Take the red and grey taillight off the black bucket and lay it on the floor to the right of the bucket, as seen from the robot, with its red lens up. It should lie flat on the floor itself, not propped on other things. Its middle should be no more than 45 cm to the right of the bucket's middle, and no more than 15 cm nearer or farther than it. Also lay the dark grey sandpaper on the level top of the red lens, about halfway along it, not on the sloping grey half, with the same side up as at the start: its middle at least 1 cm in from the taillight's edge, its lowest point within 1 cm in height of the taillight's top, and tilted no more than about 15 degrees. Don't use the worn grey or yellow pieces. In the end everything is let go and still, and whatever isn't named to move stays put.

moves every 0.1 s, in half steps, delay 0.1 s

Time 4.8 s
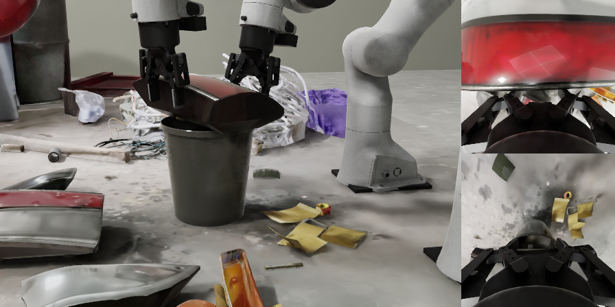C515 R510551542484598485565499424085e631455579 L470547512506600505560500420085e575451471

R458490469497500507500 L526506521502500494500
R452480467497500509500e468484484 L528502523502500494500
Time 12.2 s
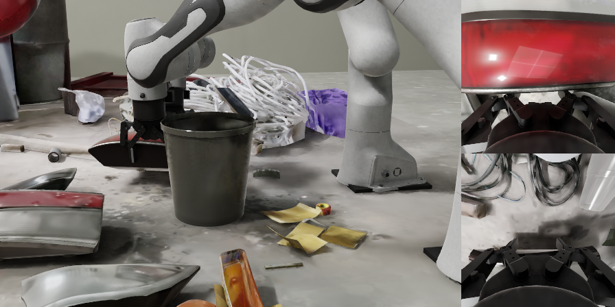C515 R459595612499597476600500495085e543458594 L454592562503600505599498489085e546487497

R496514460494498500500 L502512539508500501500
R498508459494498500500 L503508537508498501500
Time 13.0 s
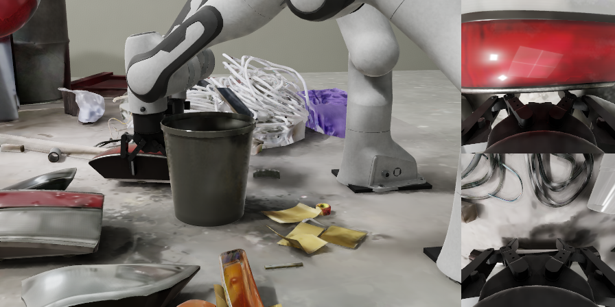C515 R459602612499597476600500494085e539461595 L454600562503600505599498489085e545491498

R498496461494498498500 L503494537508498501500
R499494461494498500500 L505490538508498501500
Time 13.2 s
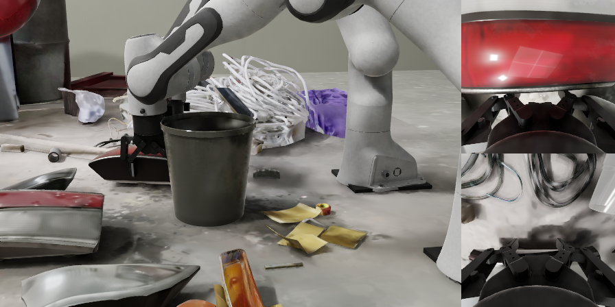C515 R459603611499597476600500494085e538461595 L454600562503600505599498489085e544491498

R499494461494498498500 L505492538508498501500
R499494461494498498500 L505492538508498501500
R499494461 L505492538508498501500
R502494460494498498500 L506492536508500501500
R502494460494498498500 L506492536508500501500
R502494460 L506492536508500501500
R499494461 L505492538508498501500
R499494461 L505492538508498501500
R499494461 L505492538508498501500
R503496475494498498500 L506492524508500501500
R503496491494498498500 L505492510508500501500
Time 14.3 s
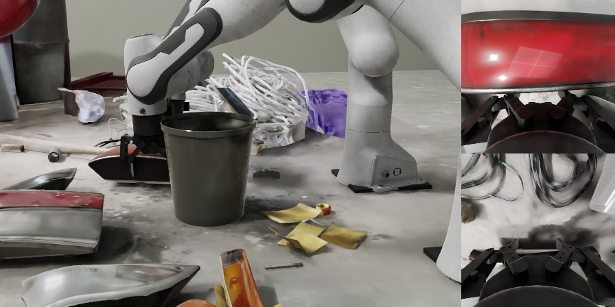C515 R458603612499597476600500495085e538461595 L454600562503600506599498489085e544491498

R504496506 L501492496506498502500
R503496520 L498490482
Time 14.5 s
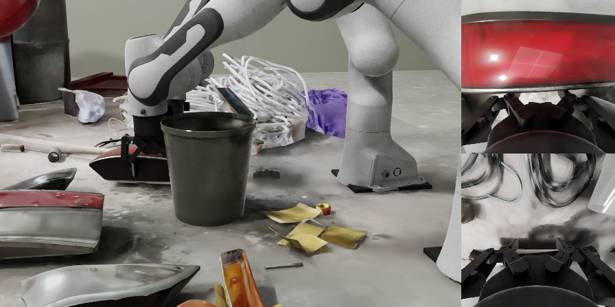C515 R459602612500597475600499495085e538461595 L454600562502600508599498489085e545490497

R504478518 L501466481
R504460506 L502444490
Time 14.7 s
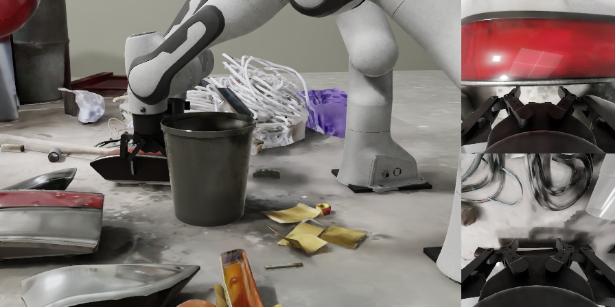C515 R459602614499597474600499495085e539461596 L454598560502600508599499490085e545488496

R507436494 L502410501
R513428494 L506398502
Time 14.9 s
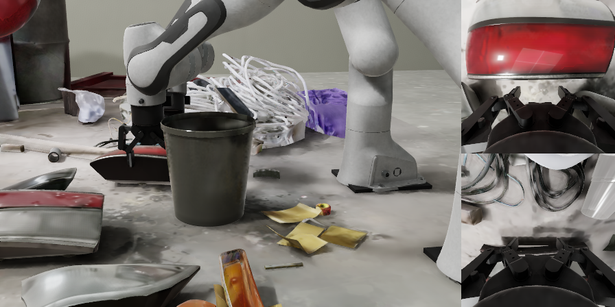C515 R459596614499596474600500496085e542459596 L454591560501600508599500490085e547484495

R527426497496500499500 L503388497
R537424497494500500500 L503380497
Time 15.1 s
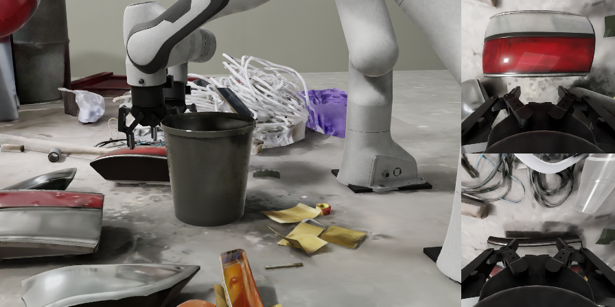C515 R461588614499596473600500496085e547455595 L454580560501600508599500490085e549480493

R562444495494500500500 L503376499
R579462493496500500500 L503376499
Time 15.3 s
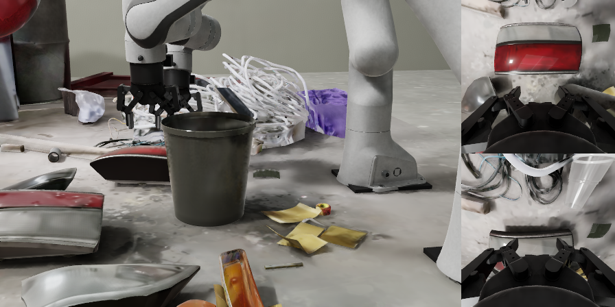C515 R465581613499596471600499495085e554452594 L454567560501600508599500490085e552476492

R592490489494500500500 L513386483
R589498490494500500500 L523390466
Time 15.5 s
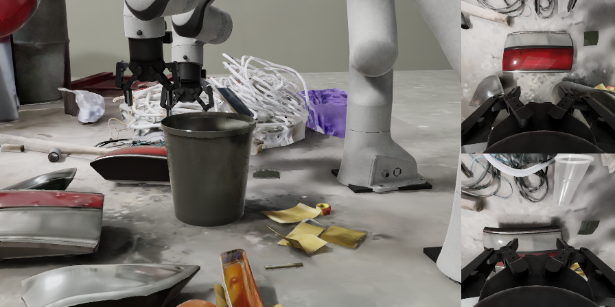C515 R473578612499595469600499495085e562448593 L454554559501600508599500490085e554472491

R589502490493500502500 L542416433
R589500490493500502500 L557440410
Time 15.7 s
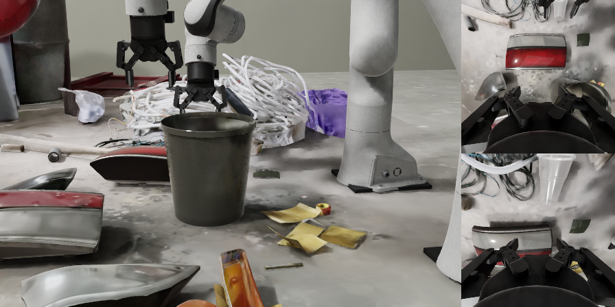C515 R483578612500594466600499496085e569446592 L457542555501600508599499490085e559467488

R589500490493500502500 L567476395
R591502491494500500500 L567488395
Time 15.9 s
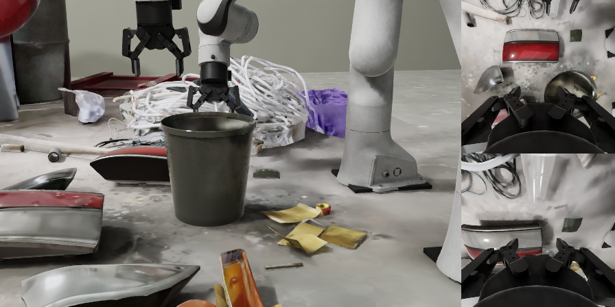C515 R492577610499593464600499495085e575445591 L463537545502600508599499490085e566459482

R589510490494500500500 L569492395
R589516490493498502500 L569490395
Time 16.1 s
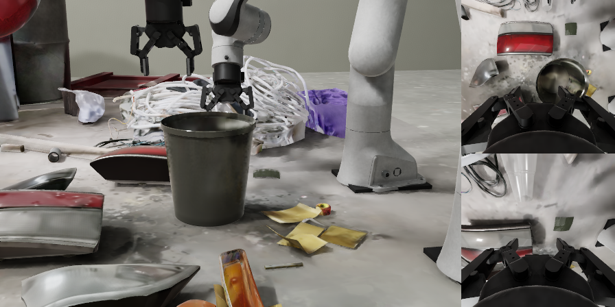C515 R501578609499592461600499495085e582444590 L469536534502600508599499490085e575453476

R583532490 L567488395
R576540490496500500500 L566492397
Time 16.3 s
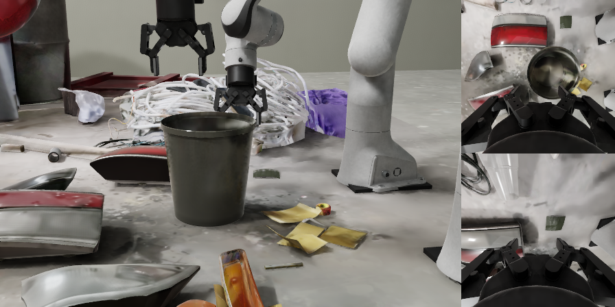C515 R510580608499591459600499496085e587444590 L476534523502600508599499490085e584448472

R562546489 L558494408
R548546492 L552492419
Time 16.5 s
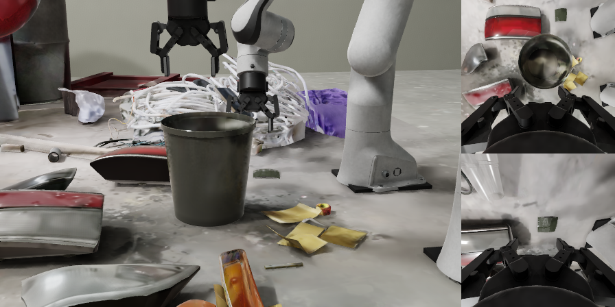C515 R518584607499590457600499496085e589444589 L483533512502600508599499490085e592445468

R534542495 L540494438
R527538495 L536496449
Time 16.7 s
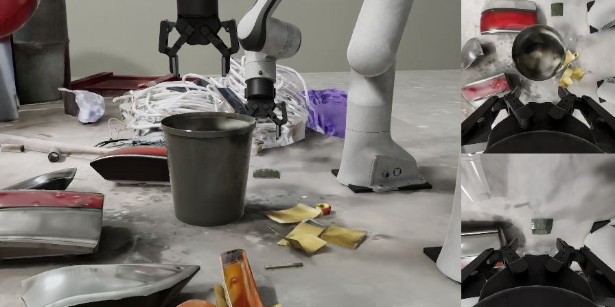C515 R522589606499590457600499496085e589444590 L487532504502600508599499490085e599444465

R518526496 L526498465
R514518497 L519498473
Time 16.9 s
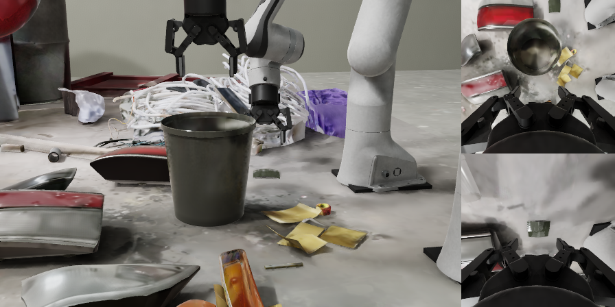C515 R525592606499590457600499496085e587444591 L491532499502600508599499490085e603444463

R505510498 L509498486
R502506501 L506500496
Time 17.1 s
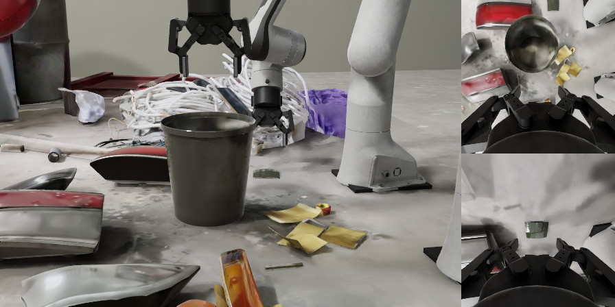C515 R526593605499590457600499496085e586444591 L492531497502600508599499490085e605443462

hold
hold
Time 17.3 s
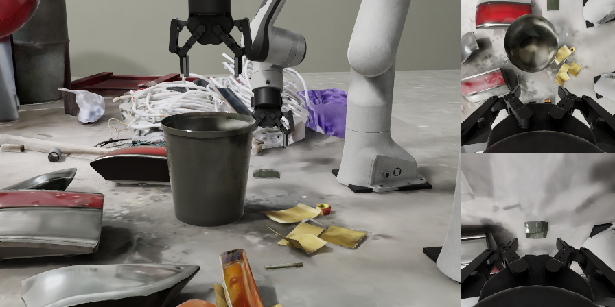C515 R526594605499590457600499496085e585444591 L492531496502600508599499490085e605443462

hold
R497524490
R492548480504502501500
R495562474
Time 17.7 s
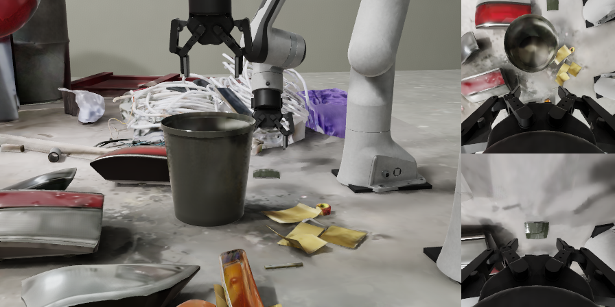C515 R526596604499590457600500496085e582444592 L492531496502600508599499490085e605443462

R495554474
R496534483
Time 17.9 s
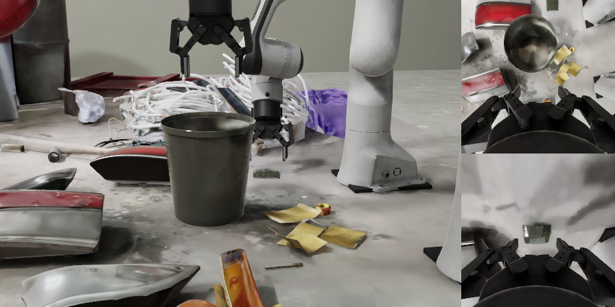C515 R526603601499591459600499495085e573445593 L493531496502600508599499490085e606443462

R495524492
R498518493
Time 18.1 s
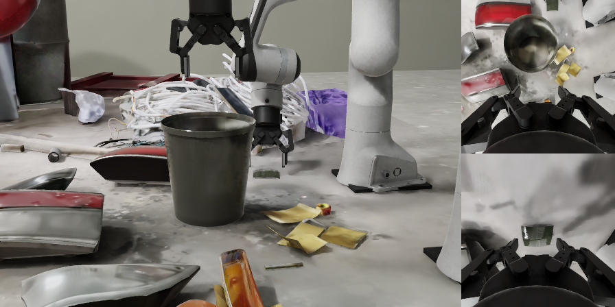C515 R526606600498591459600500495085e568446593 L493531496502600508599499490085e606443462

R498516493
R500510496
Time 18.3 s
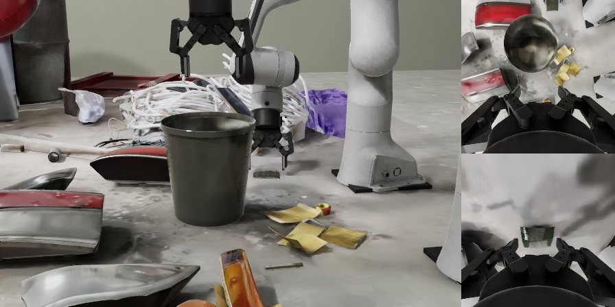C515 R525608599498591459600500495085e565447593 L493531496502600508599499490085e606443462

hold
R497498501502502501467
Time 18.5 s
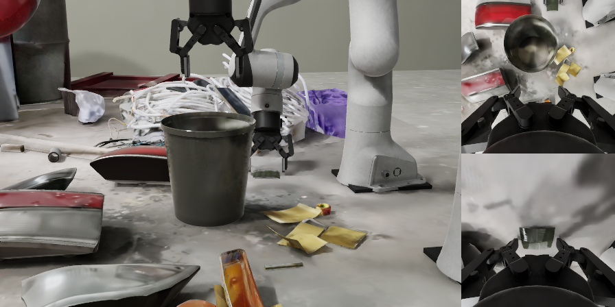C515 R525609599498591459600500495085e564448593 L493531496502600508599499490085e606443462

R498498499500502500467
R501500498500500500471
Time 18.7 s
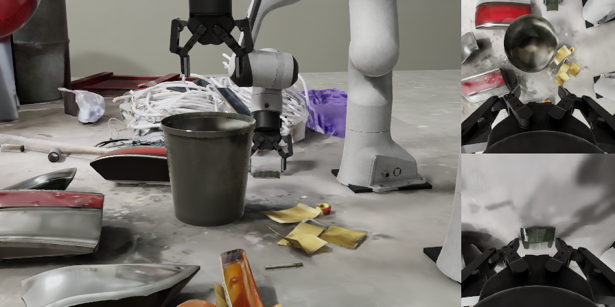C515 R525609599498591459600500495076e564448593 L493531496502600508599499490085e606443462

R501500498500500500481
R503502499500500500486
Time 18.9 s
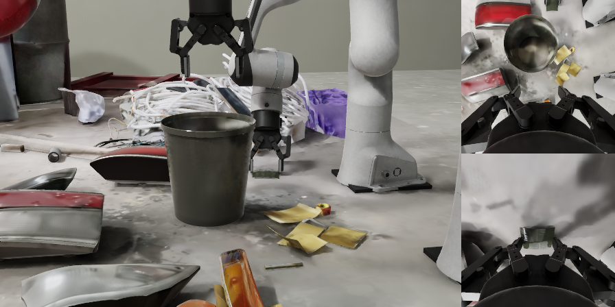C515 R525608599497591459600500495066e564447593 L493531496502600508599499490085e606443462

R502502501500500500486
R502502501500500500486
hold
R498480499
R496458499
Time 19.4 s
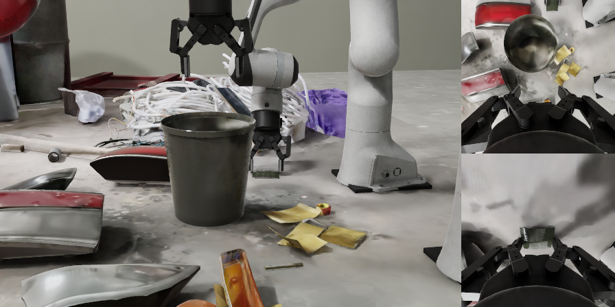C515 R525608599498591459600500495066e566447593 L493531496502600508599499490085e606443462

R491426497
R490414498
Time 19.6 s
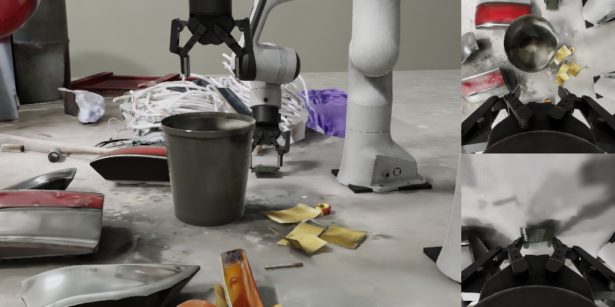C515 R524603599497591459600501495066e573445592 L493531496502600508599499490085e606443462

R478402496
R464396493
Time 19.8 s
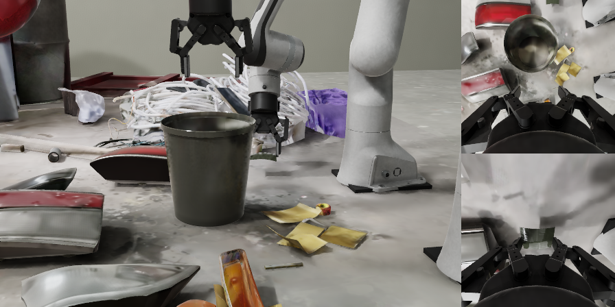C515 R522593598497591459600501495066e586444589 L493531496502600508599499490085e606443462

R433412484
R411434480501502498490
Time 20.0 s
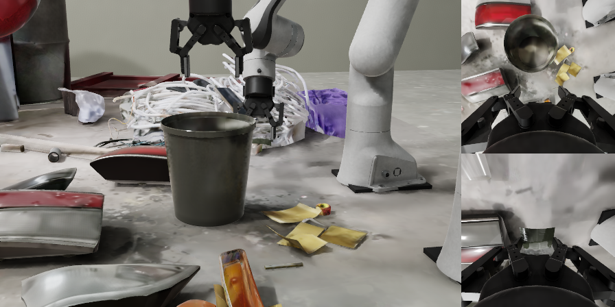C515 R517583597497591459600501494066e596444587 L493531496502600508599499490085e606443462

R389470476
R382488473499504497490
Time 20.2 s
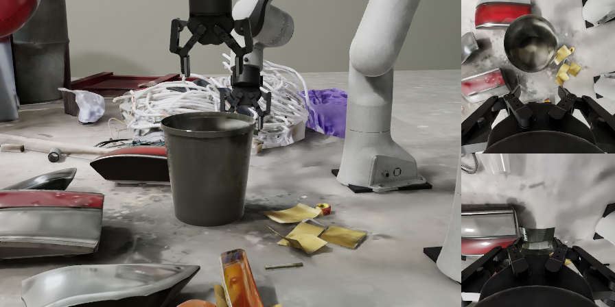C515 R508577595497591459600501494066e594444586 L493531496502600508599499490085e606443462

R379502474
R379502476
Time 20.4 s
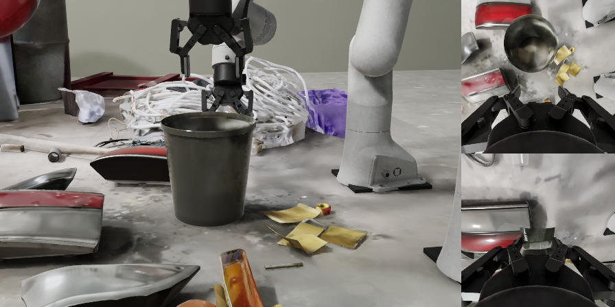C515 R495576592497591459600500493066e584444588 L493531496502600508599499490085e606443462

R378498474500504500490
R379498474
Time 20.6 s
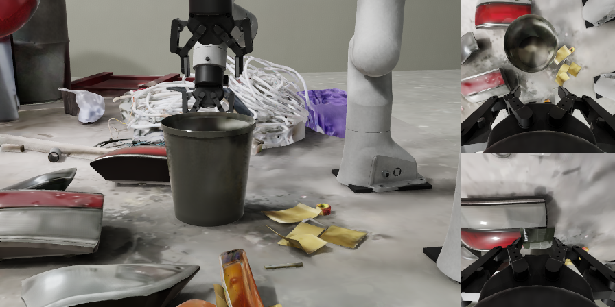C515 R483576589497591459600500492066e573445588 L493531496502600508599499490085e606443462

R379500474
R381500477
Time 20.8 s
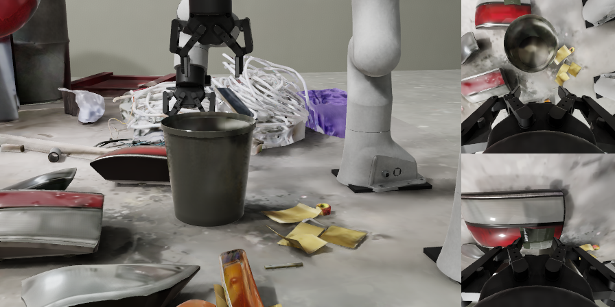C515 R471576586496591460600500491066e564447588 L493531496502600508599499490085e606443462

R393502479501502498490
R404506481
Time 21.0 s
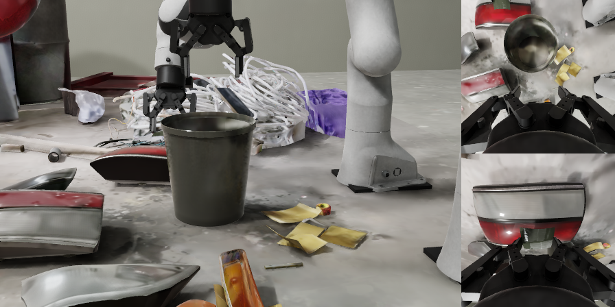C515 R459577583496591459600500491066e556450588 L493531496502600508599499490085e606443462

R432522487
R450534492
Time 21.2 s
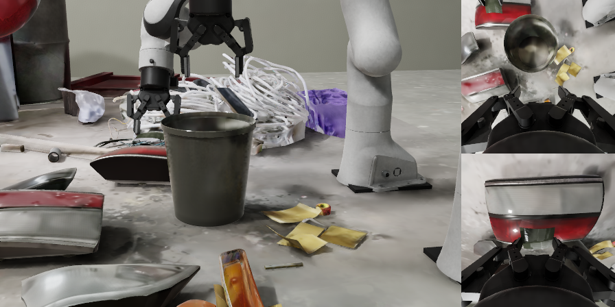C515 R450578581496591460600500490066e549454588 L493531496502600508599499490085e606443462

R473534498
R482524497
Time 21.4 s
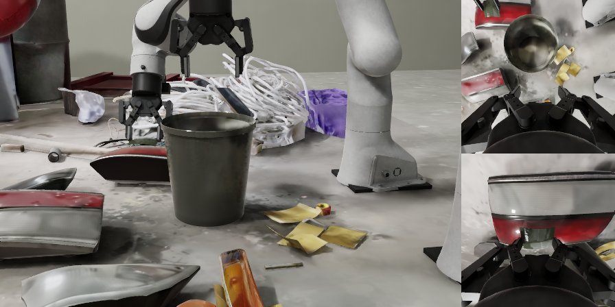C515 R446582580497592460600499490066e544457589 L493531496502600508599499490085e606443462

R490514498
R493514502
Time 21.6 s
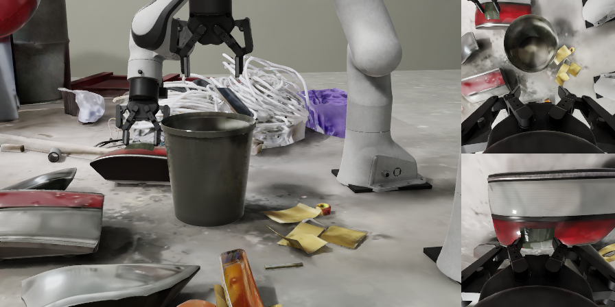C515 R444584580497592460600499490066e542458589 L493531496502600508599499490085e606443462

R495510502
R497504501
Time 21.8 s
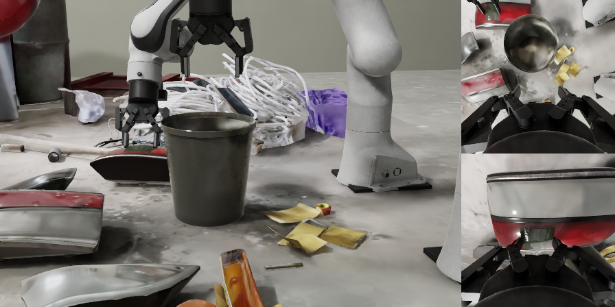C515 R444585580497592460600499490066e541459589 L493531496502600508599499490085e606443462

R497498501
R497498501
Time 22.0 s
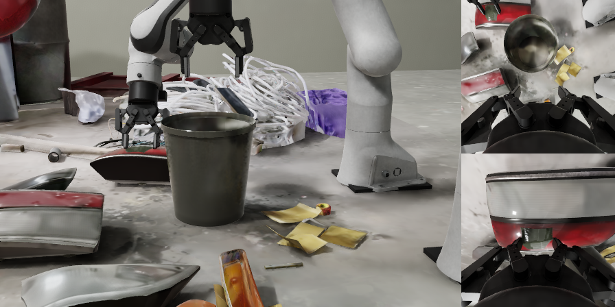C515 R444586580497592460600499490066e540459589 L493531496502600508599499490085e606443462

R497498501
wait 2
R499498502500500500519
R499498502500500500519
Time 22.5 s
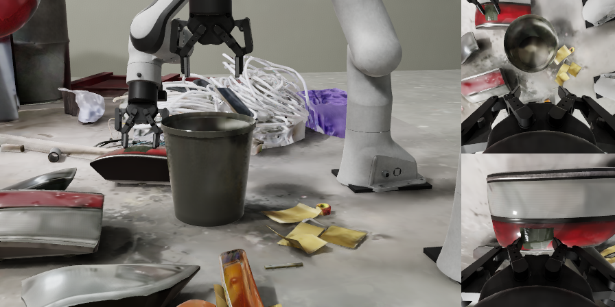C515 R444586580497592460600499490066e540459589 L493531496502600508599499490085e606443462

R500498500500500500519
R500498500500500500509
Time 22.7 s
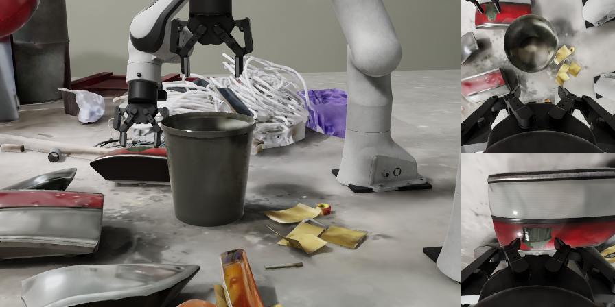C515 R444585580497592460600499490080e541459589 L493531496502600508599499490085e606443462

R502484501
R502470501
